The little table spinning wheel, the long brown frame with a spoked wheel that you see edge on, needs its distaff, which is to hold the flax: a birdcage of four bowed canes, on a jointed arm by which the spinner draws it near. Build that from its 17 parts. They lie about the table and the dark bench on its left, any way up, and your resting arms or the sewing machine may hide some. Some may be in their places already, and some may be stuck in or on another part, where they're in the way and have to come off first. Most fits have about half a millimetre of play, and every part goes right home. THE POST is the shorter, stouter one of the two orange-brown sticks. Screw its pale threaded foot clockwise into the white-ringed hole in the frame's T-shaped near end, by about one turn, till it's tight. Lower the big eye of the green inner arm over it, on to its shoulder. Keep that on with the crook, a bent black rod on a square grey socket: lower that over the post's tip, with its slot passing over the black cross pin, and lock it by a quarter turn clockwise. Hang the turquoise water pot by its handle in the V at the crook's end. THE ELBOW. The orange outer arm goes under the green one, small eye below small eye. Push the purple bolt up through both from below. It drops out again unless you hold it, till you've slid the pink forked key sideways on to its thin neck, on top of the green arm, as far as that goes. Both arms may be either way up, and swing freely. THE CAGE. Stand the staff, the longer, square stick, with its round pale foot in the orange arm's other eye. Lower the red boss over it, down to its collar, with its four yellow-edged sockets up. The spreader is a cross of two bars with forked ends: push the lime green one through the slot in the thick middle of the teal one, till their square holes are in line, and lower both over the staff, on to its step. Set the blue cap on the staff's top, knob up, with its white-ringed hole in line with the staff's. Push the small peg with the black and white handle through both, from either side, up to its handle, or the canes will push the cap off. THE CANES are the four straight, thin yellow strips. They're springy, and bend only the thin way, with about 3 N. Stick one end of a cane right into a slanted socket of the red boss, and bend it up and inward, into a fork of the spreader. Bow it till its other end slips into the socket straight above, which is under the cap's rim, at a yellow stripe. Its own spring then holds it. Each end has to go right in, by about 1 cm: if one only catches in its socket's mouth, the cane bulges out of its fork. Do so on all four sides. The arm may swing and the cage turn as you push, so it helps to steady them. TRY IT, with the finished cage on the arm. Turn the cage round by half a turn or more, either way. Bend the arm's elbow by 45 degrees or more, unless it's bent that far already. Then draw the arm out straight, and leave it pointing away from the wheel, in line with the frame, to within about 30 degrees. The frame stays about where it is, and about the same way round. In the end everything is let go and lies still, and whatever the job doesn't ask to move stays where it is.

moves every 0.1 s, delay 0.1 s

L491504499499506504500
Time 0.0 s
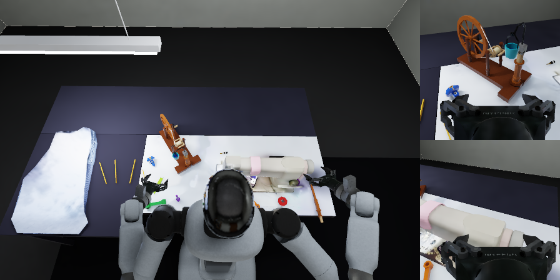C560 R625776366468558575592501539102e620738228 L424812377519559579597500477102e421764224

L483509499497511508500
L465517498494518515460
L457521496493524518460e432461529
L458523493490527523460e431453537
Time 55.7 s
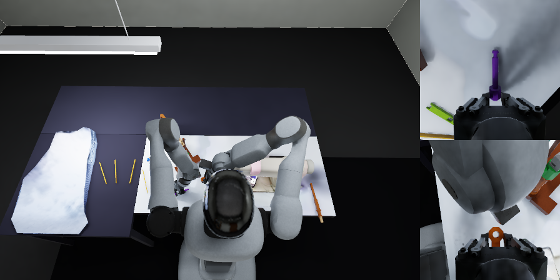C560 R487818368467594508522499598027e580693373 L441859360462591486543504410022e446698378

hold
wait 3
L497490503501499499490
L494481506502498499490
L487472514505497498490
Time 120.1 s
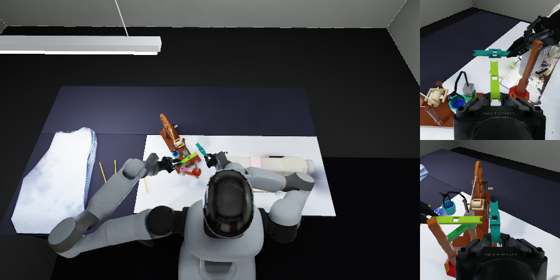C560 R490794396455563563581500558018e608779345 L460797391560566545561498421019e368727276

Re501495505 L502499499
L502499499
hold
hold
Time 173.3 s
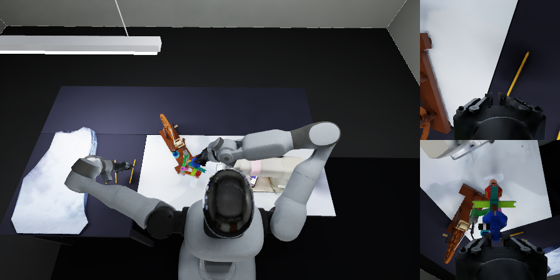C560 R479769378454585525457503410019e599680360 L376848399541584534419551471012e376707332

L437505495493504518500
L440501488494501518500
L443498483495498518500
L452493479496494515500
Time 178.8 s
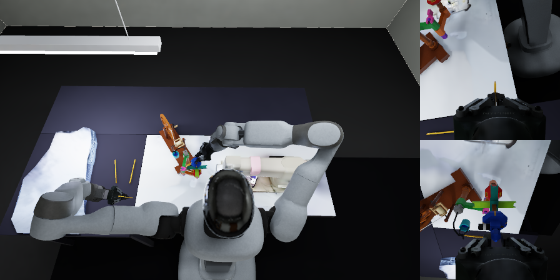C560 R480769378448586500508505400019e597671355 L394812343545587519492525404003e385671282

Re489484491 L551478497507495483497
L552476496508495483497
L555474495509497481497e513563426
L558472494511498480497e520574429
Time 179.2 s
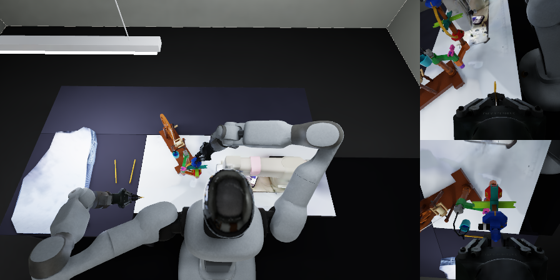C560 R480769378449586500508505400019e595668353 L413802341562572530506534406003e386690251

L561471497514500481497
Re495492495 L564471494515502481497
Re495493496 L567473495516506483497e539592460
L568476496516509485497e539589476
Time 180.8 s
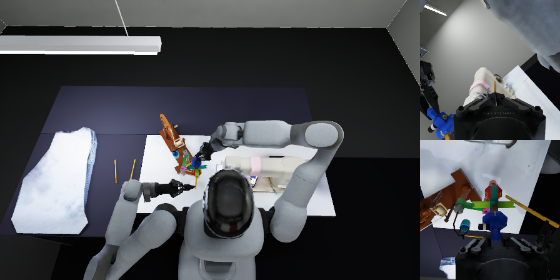C560 R480769378448586500508505400019e594666352 L482781348598515516502566425003e392764248

hold
hold
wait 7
L503502501502498501497
L505504503503497501497
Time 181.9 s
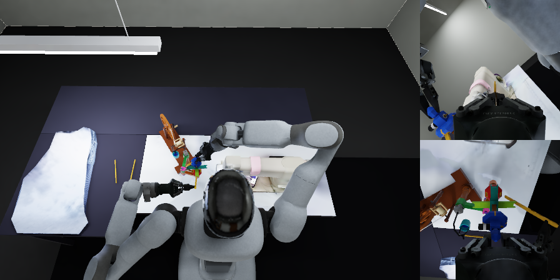C560 R480769378448586500508505400019e594666352 L482782348597516517502566425003e392765248

L507503503503497501497
L507503503503498501497
L505503504e512515499
L502504506e508514504
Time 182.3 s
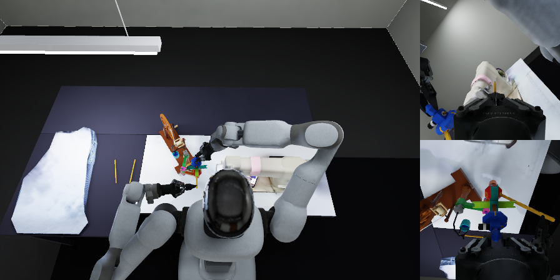C560 R480769378448586500508505400019e594666352 L484784350596517521504569428003e397768246

L500506507
L499507506
L499502506493500500497
L499497506486499500497
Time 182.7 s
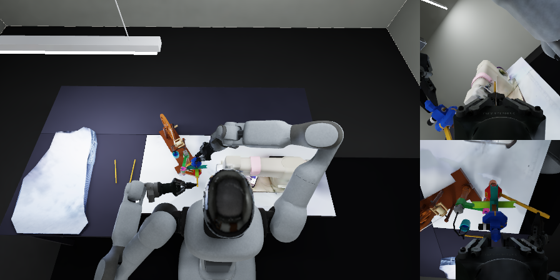C560 R479769378448586500508505400019e594666352 L484786353596517521504566425003e396771249

L499494508479499500497
L500493509475500499497
L499494511475500499497
L499496511475500499497e465467536
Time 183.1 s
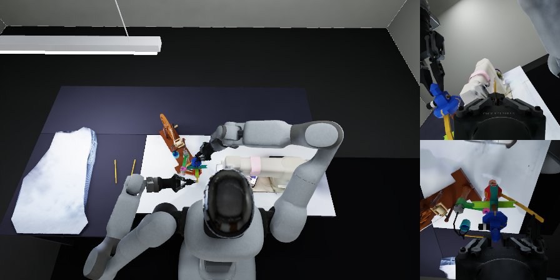C560 R479769378448586500508505400019e594666352 L484783357597520516507542410003e387765257

L499497511474500499497e466463538
L499499509473500500497
L499500510474499499497
L499500510475499499497
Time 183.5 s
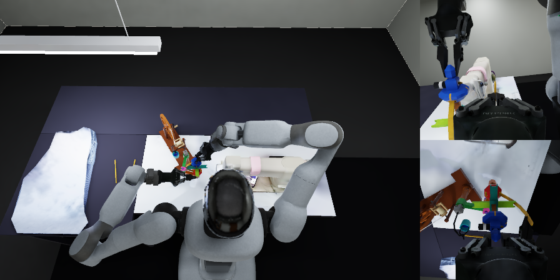C560 R480769378448586500508505400019e594666352 L484782362597522509508505400003e375753272

L499502510474500499497e483467539
L499502511474500499497e483461543
L498505510475500500497
L498507508475499500497
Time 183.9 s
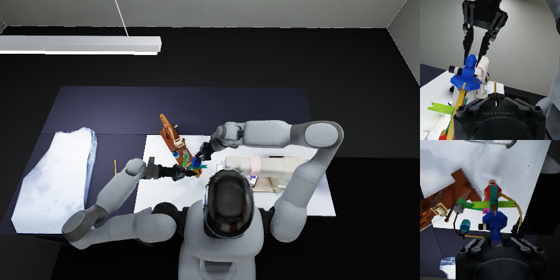C560 R480769378448586500508505400019e594666352 L483783367598520501508464407003e369743287

L498507506480499500497
L498506504485500500497
L498503503493500500497e505522496
L499501502e503514495
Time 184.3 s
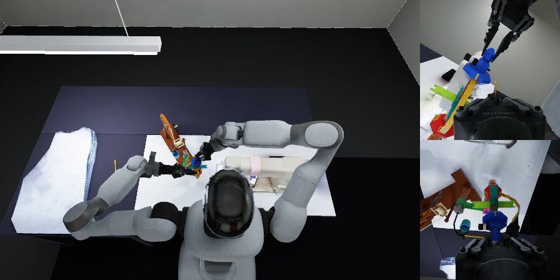C560 R480769378448586500508505400019e594666352 L483785369598520497508445417003e368741293

hold
hold
hold
L499503503492499500497
L499506504485498500497
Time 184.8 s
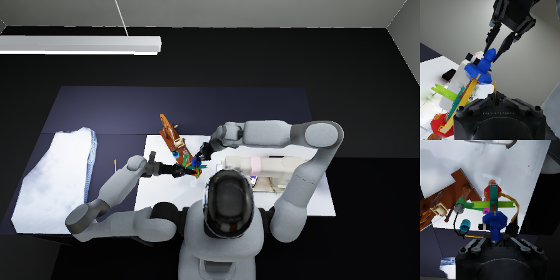C560 R480769378448586500508505400019e594666352 L483785369598519497509443418003e369746292

L498507505483498499497e509529498
L498507505484499499497e510530497
L499503506492499499497
L499500504
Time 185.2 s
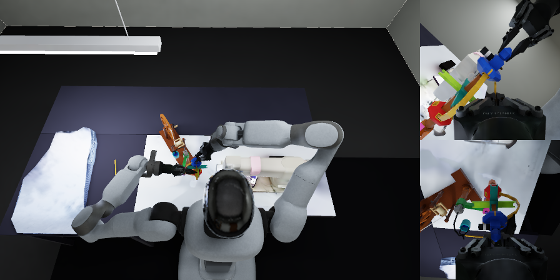C560 R480769378448586500508505400019e594666352 L483788371598517495509427432003e371753292

L499498504
L499497505
L500496505
L500496505
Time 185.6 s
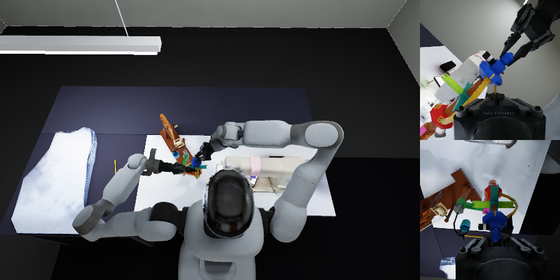C560 R480769378448586500508505400019e594666352 L482786373598517495509427432003e372754294

L500498504
L500499502
hold
hold
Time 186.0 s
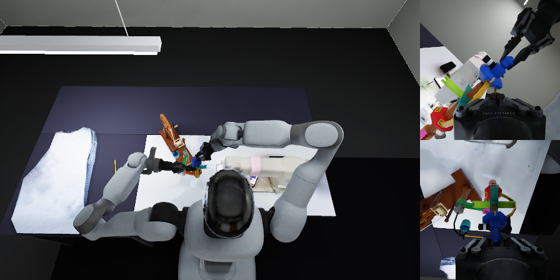C560 R480769378448586500508505400019e594666352 L482786373598517495509427433003e372755294

hold
hold
L500500501500500500514
L500500501500500500510
L500500500500500500508
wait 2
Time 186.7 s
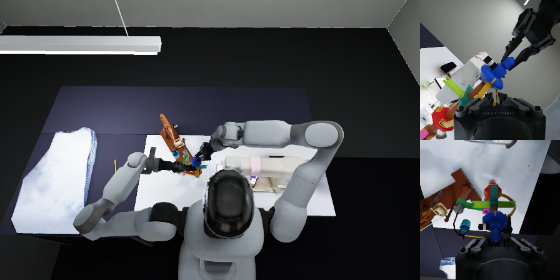C560 R479769378448586500508505400019e594666352 L482786374598517495509427433012e372754294

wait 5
L490499501500499500500
L481499503500499501500
L472500506500498502500
L468501506499498502500
L465507508498496505500
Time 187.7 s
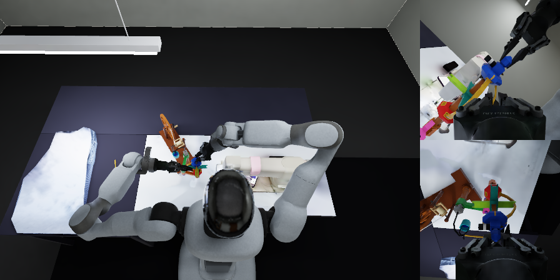C560 R479769378448586500508505400019e594666352 L475785374598518496511426433012e370748293

L463512511497494508500
L458517513496492510500
L454520515496490512500e496474491
L449524517495488514500e499488485
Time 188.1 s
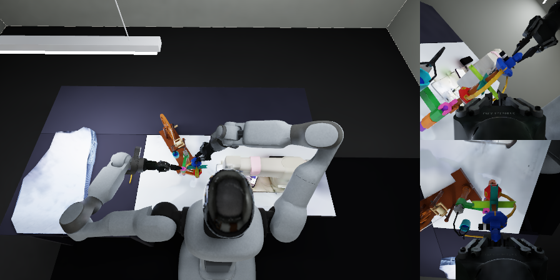C560 R479769378448586500508505400019e594666352 L456792378595531504527425439012e367737290

L446525518494488516500
L444526519494487516500
L444524519495487515500
L450522516495489513500e498485498
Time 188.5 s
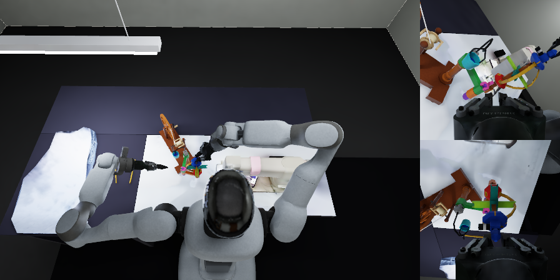C560 R479769378448586500508505400019e594666352 L437802383586550514550428451012e367735286

L454521514495490512500e497476504
L460519513496491511500
L462518512496491511500
L466516510496493510500
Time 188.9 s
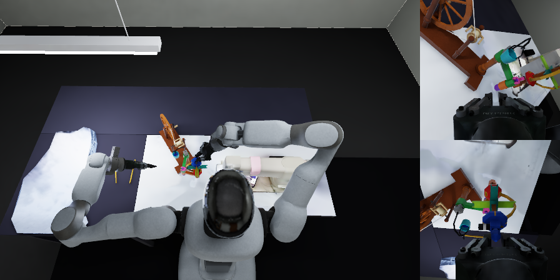C560 R479769378448586500508505400019e594666352 L418811388574564521567435464012e367728286

L469514509497494509500
L470513509497493508500
L471513509497493508500
L473512508497495507500
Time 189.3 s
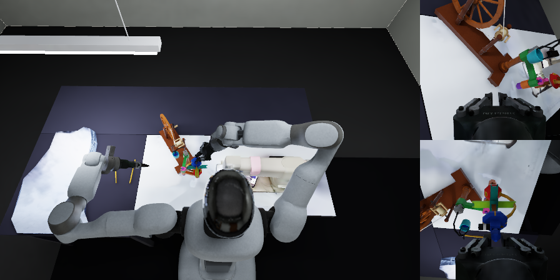C560 R479769378448586500508505400019e594666352 L406817391563574524578443474012e366721289

L475511507497495507500
L475511508497494507500
L475511507497495507500
L470513509497494508500
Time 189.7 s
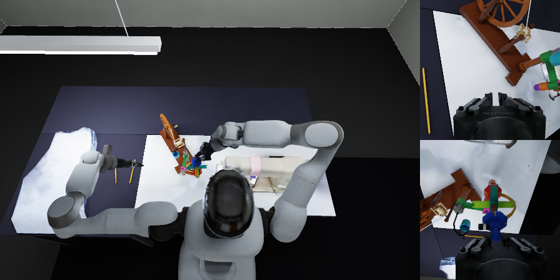C560 R479769378448586500508505400019e594666352 L395822394554580525584449482012e366717293

L467515510496492509500
L463516510496492510500
L460517511496492512500
L456519512495491513500
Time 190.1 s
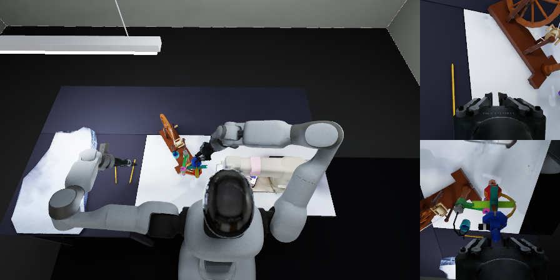C560 R479769378448586500508505400019e594666352 L382828397541588525591460493012e367712300

L453520513495490513500
L447523514495489514500e508490535
L444524515494488515500e511492541
L446522515494489516500
